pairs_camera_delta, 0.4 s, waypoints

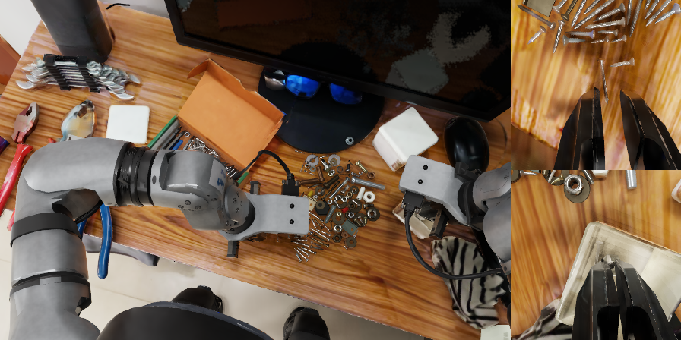R 242 58 643, -24 20 95, 42 -86 29, 4. L 9 87 659, 33 29 90, -4 96 -29, 14. Camera 669, 0 -28 -96

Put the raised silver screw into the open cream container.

R: position x=+3 y=-3 z=+0 rotation rx=+0.4 ry=+0.8 rz=+0.3 grip=+15 | L: position x=-2 y=+1 z=+4 rotation rx=+0.1 ry=+0.0 rz=-0.2 grip=-14
